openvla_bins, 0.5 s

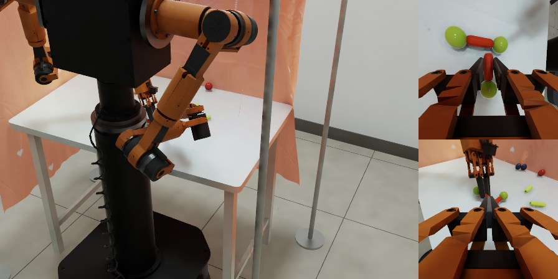R -154 -84 1863, -35 2 94, 91 -23 34, 0. L -209 -78 1974, 30 94 16, -32 26 -91, 17. Camera 1056, 0 -84 -55

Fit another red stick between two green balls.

128 128 128 128 128 128 0 126 133 124 134 149 142 43
